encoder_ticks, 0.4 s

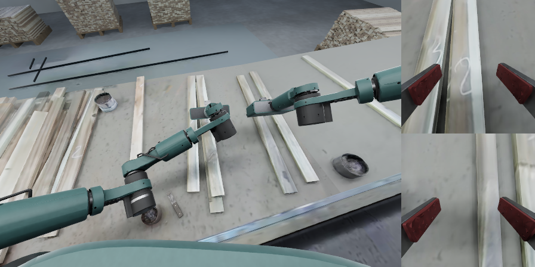R joints 22 70 138 93 55 -42 -90, 679 -228 88, 47 7 -88, 14 -99 -1, 70. L joints -138 -129 143 -57 31 89 -66, 699 2 62, 61 7 -79, 13 -99 1, 70. Base. Head 3 58. Camera 260 3 571, 54 4 -84, 4 -100 -3
2298,2849,3614,3108,2669,1571,1027,70,477,584,3670,1401,2395,3064,1296,70,0,0,2048,2081,2706

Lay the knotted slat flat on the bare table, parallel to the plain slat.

2298,2849,3614,3108,2669,1571,1027,70,496,593,3676,1420,2403,3034,1279,63,0,0,2048,2081,2705
